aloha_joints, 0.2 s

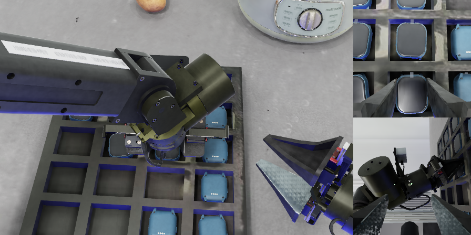R joints 16 92 12 82 -48 90, 271 -92 158, 44 90 0, -1 1 -100, 52. L joints -43 113 76 -35 -21 -49, 344 49 42, 42 5 -91, 14 -99 1, 38. Camera -34 -38 625, 58 11 -80, 19 -98 0
[-0.743, 1.969, 1.321, -0.611, -0.368, -0.857, 0.43, 0.279, 1.614, 0.211, 1.429, -0.844, 1.564, 0.59]

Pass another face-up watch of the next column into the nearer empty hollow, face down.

[-0.745, 1.960, 1.327, -0.624, -0.368, -0.859, 0.32, 0.279, 1.614, 0.211, 1.429, -0.844, 1.564, 0.60]
